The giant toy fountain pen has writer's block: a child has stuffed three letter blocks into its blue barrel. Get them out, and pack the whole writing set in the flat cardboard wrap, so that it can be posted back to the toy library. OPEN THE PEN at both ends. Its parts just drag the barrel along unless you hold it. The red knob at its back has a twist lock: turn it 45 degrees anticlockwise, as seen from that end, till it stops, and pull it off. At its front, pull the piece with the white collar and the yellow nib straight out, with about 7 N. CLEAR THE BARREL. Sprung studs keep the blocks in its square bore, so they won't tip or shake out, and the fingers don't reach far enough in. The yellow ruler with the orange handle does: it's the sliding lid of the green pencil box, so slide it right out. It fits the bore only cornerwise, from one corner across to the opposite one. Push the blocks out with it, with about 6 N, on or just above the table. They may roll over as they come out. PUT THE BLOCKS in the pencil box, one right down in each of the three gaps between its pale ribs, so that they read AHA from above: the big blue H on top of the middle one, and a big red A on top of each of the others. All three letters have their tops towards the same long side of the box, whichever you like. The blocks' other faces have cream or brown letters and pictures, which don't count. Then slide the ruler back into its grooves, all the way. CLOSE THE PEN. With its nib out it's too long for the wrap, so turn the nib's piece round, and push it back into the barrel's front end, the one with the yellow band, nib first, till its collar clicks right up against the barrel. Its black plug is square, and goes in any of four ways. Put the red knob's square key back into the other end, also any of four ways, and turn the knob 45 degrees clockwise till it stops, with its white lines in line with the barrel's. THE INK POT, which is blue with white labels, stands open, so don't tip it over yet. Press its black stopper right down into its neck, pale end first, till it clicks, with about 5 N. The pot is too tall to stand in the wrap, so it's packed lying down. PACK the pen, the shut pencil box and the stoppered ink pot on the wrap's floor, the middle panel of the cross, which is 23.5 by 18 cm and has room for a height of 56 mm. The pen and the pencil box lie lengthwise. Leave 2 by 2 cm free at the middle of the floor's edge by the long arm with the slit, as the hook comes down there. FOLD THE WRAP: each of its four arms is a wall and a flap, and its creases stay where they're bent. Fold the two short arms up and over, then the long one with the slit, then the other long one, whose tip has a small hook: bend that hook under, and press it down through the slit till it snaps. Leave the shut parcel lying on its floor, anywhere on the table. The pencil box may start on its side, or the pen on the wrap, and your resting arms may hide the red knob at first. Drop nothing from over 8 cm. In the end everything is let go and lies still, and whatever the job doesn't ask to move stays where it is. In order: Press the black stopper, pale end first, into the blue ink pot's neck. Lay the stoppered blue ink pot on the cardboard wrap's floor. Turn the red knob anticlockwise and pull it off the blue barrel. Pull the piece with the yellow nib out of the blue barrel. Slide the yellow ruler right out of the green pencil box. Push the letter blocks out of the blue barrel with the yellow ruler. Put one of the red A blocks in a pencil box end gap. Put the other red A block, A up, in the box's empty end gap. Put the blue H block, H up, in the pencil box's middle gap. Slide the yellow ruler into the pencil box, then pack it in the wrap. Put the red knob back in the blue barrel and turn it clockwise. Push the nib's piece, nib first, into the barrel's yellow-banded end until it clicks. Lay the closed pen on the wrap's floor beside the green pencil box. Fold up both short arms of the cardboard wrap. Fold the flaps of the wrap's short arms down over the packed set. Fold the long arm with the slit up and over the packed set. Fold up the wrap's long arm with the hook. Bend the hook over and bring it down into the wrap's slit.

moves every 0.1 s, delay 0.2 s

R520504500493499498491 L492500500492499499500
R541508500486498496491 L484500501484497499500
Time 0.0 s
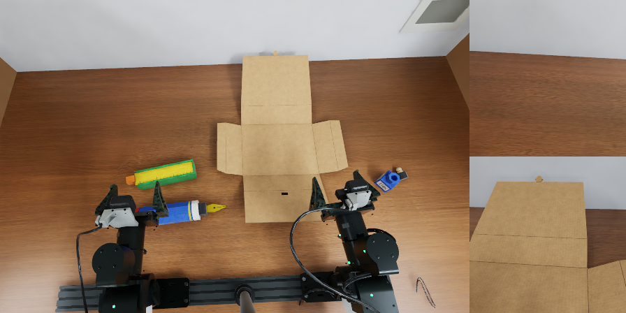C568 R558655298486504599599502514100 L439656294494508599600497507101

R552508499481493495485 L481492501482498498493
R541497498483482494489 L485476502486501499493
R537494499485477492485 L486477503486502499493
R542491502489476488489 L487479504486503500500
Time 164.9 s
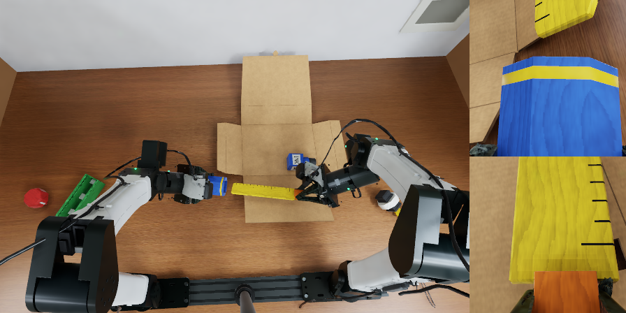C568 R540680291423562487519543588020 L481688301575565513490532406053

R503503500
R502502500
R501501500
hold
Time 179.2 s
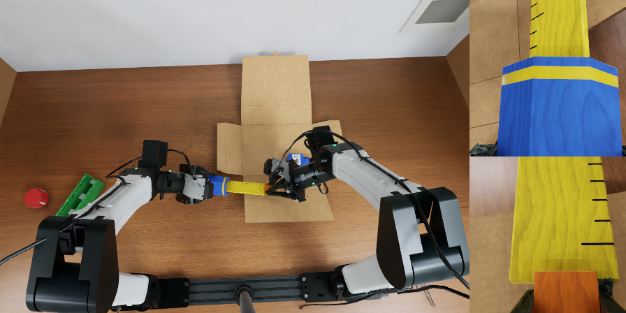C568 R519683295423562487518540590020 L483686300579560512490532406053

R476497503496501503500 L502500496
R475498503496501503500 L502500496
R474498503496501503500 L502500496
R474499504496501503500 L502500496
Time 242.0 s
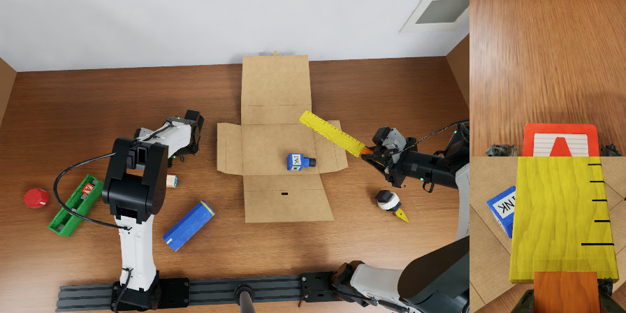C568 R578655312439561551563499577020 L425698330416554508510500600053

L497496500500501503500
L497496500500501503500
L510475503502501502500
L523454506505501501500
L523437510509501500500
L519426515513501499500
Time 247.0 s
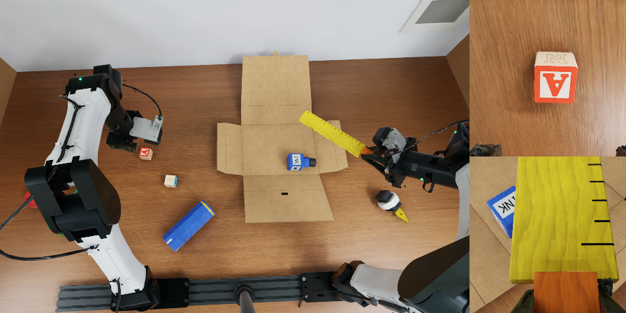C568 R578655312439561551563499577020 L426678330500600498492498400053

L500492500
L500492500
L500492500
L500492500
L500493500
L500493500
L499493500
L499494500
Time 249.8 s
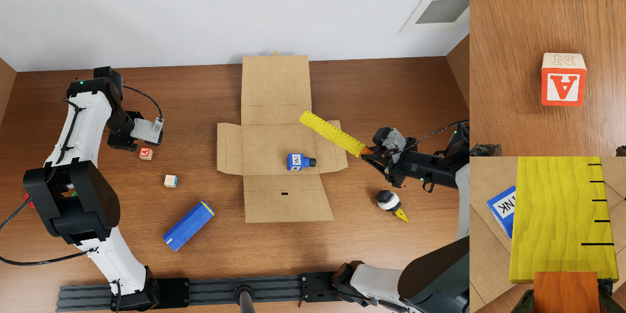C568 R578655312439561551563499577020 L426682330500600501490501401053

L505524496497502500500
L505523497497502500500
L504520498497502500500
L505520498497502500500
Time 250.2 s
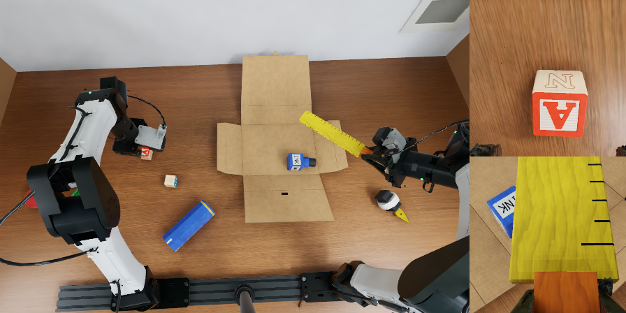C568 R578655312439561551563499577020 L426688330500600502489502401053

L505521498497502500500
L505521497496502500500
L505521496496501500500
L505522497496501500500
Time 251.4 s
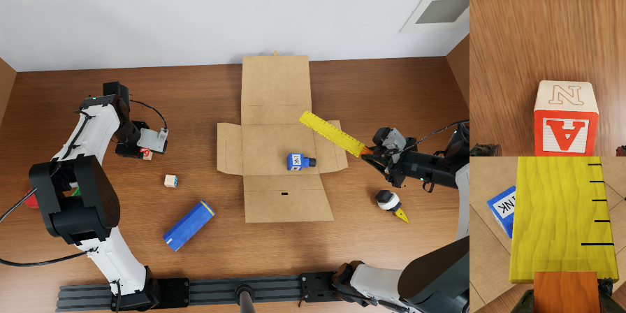C568 R578655312439561551563499577020 L426692330499600504489504401053

L502518496495500500500
L503518496495501500500
L502518496495500500500
L502518496495500500500
L502518496495500500500
L502518496495500500500
L502518496495500500500
L502515496496500500500
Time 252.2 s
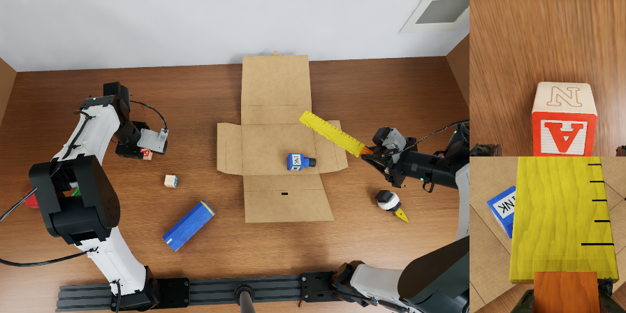C568 R578655312439561551563499577020 L426692330499600503489503401053

L501510497
L501504499
L501502500
L501502500
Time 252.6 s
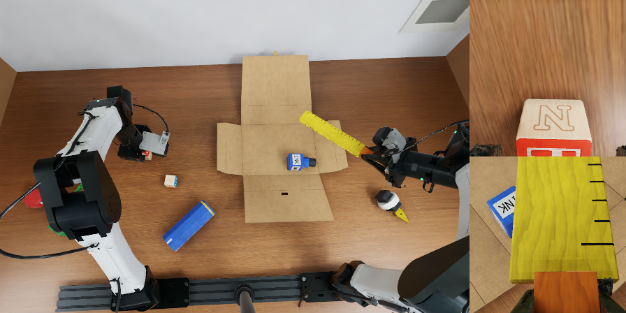C568 R578655312439561551563499577020 L426696329500600500489500401053

L501502500
L501502500
L501502500
L501502500
L501502500
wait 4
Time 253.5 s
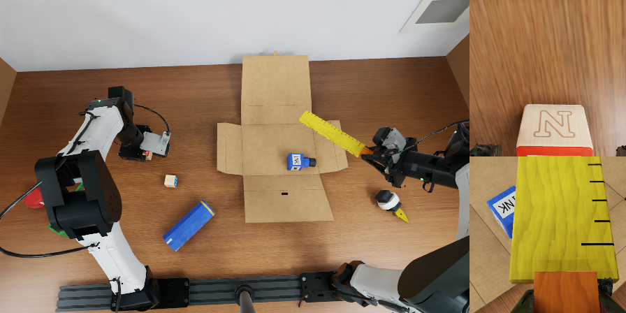C568 R578655312439561551563499577020 L427696329500600500488500401053

L499500500500500500495
L499500500500500500495
L499500500500500500490
L499500500500500500490
L500500500500500500490
L500499500500500500490
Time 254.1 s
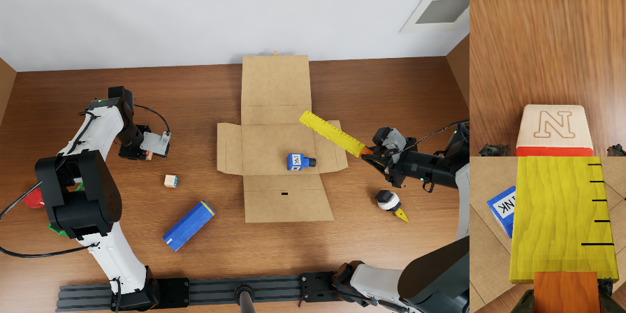C568 R578655312439561551563499577020 L427696329500600500489500401041

L499499500500500500490
L499499500500500500490
L500499500500500500490
L500499501500500500495
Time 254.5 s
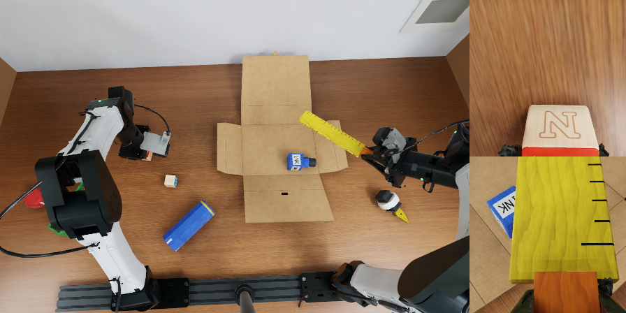C568 R578655312439561551563499577020 L427696329500600500489500401030

L499499500500500500495
L499476503502500500495
L499453506504500501505
L493437504506500501500
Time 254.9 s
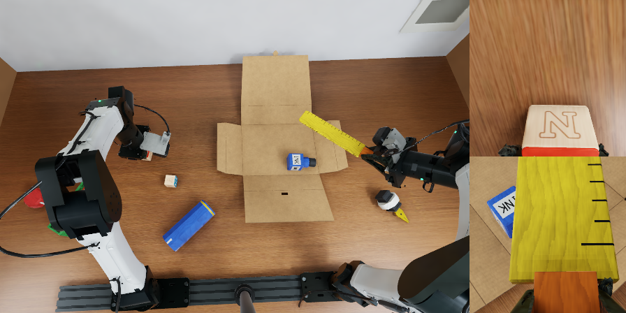C568 R578655312439561551563499577020 L427696328500600499489499401030

L486427505510499502500
L483443496509488502500
L481462492508477502500
L480476486505468501500
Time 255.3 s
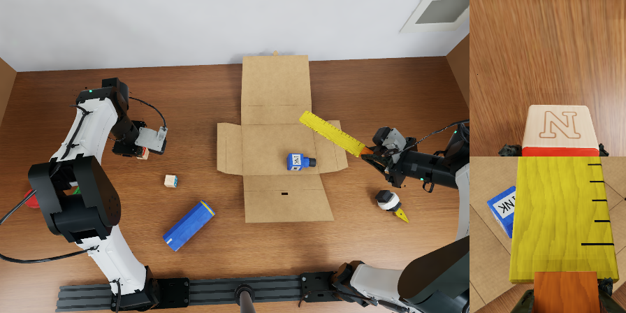C568 R578655312439561551563499577020 L426683327500600498490498401030

L481484480503464500500
L479484479503461500500
L477482478504460500500
L476482478505460501500
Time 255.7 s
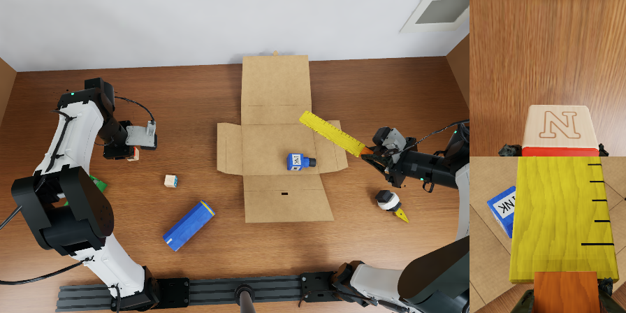C568 R578655312439561551563499577020 L421681321500600497522497403030

L477483478505460501500
L477483478505460501500
L477484477505460501500
L477484477505460501500
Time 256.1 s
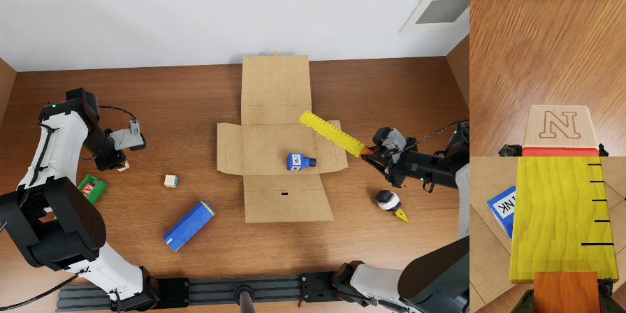C568 R578655312439561551563499577020 L414680314500600497558497418030

L477484477505460501500
L477485478505460501500
L477485478505460501500
L478485478504460501500
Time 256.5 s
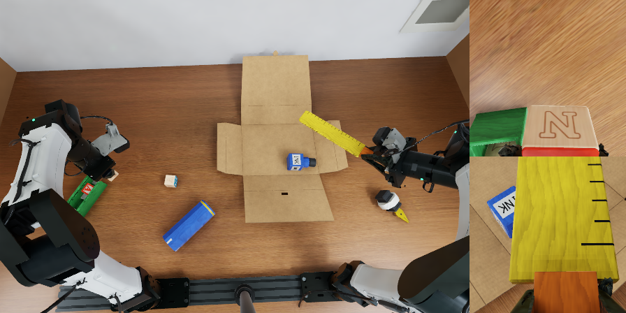C568 R578655312439561551563499577020 L407680306501600497585498447030

L478485478504460502500
L479486478505460501500
L480486477505460501500
L480486478505460501500
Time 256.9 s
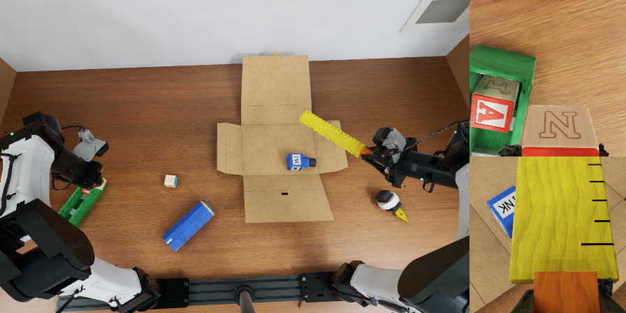C568 R578655312439561551563499577020 L400679299501600497599499484030

L480486479505461501500
L479486478505461501500
L479487478505460501500
L481486477504460501500
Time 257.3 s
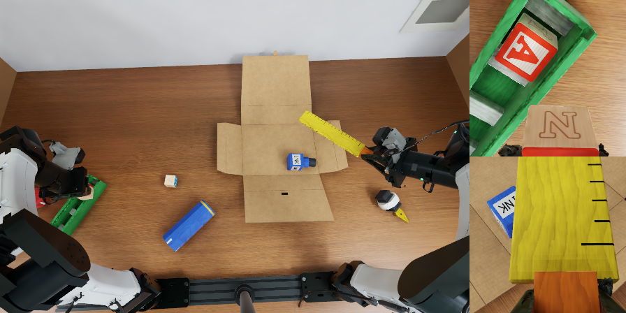C568 R578655312439561551563499577020 L393679292501600497597499524030

L483486476504461501500
L484487477504461501500
L485487478504461501500
L486493482503461500500
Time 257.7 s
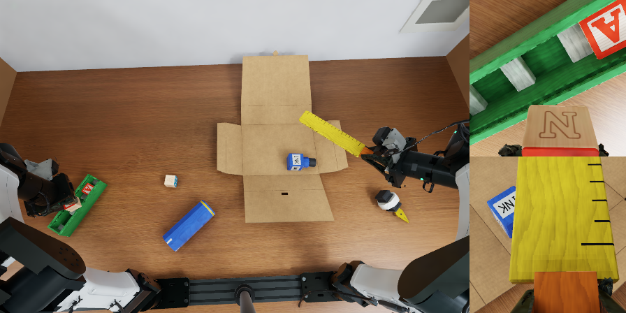C568 R578655312439561551563499577020 L386678284501600497581500559030

L486498485502461500500
L486501486502470500500
L484504486502479500500
L488510490502488499500
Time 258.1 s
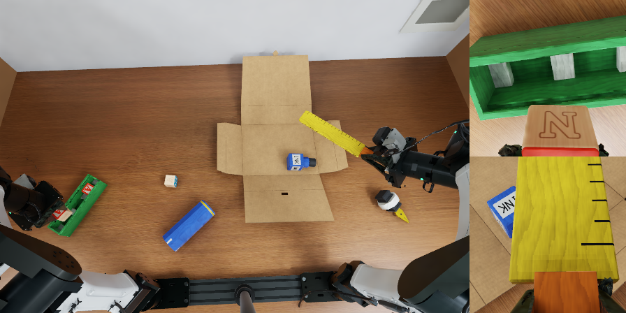C568 R578655311439561551563499577020 L381678279501600498554501584030

L492515495501494499500
L497508500
L498499501500499500500
L498495501
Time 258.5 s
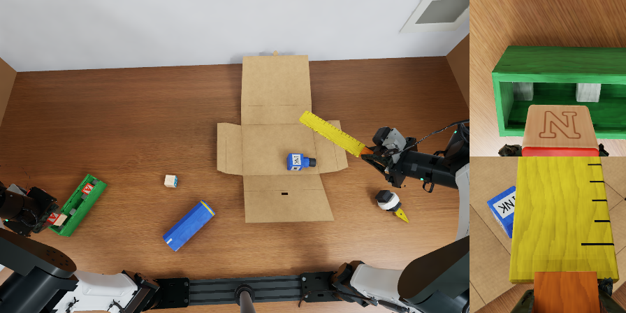C568 R578655311439561551563499577020 L377682277501600498546501589030

L498494501
L497494500
L497494500
L497494500
L497494500
L497494500
L496494501
L497494502
L497494502
L497494502
L496494502
L497494502
L497496502
L497498501502501502500
L497500501
L499502500
L500504499501502501500
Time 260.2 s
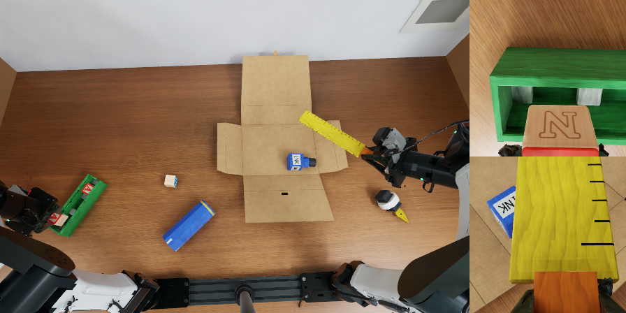C568 R578655311439561551563499577020 L377682277501600498546501589030

L502506498
L503506497
L503504497
L503503497
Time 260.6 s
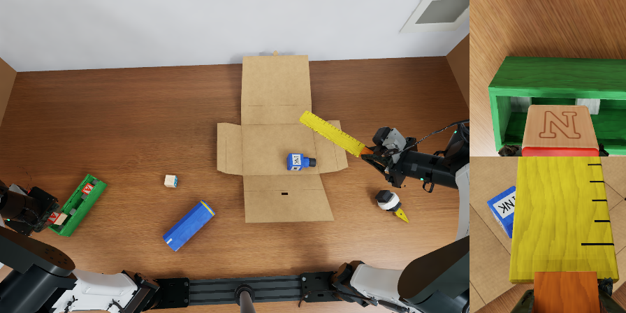C568 R578655311439561551563499577020 L377683278500600499546501589030

L503503497
L503503498
L502502498
L502502498
L502502498
L502502498
L502502498
L502502498
L502501498
hold
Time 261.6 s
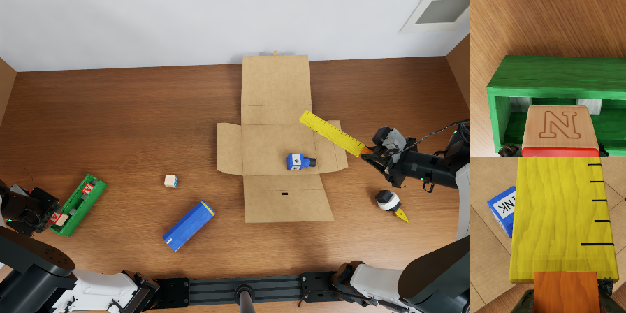C568 R578655311439561551563499577020 L377684277500600499547501588030

hold
hold
L499498500
L499498500
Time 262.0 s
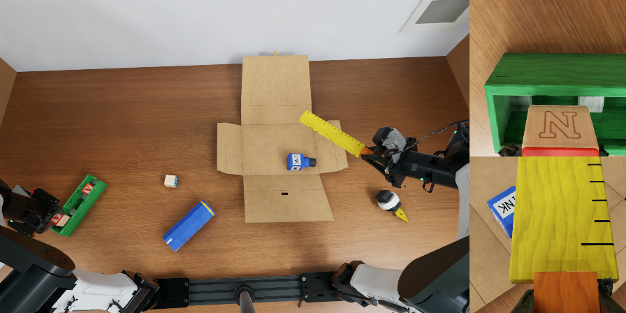C568 R578655311439561551563499577020 L377684277500600499547501588030

L499498500
L499498500
L500498500
L500498501
hold
L500498501
L499498501
L498498502
L498498502
L498498502
L498498502
L498498502
L498498502
L498498502
L498498502
L498498502
L498498501
L498498501
L498498501
L498498501
L498498501
L498499501
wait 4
L500502500
L500504500
L500507500
L501509500
L502514498
L504518497
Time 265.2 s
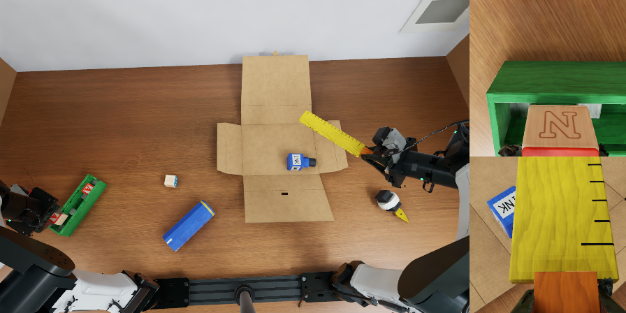C568 R578655311439561551563499577020 L376684278498600500547500588030

L507521495498500497500
L510521493497500495500
L511521493496500495500
L511524493496500495500
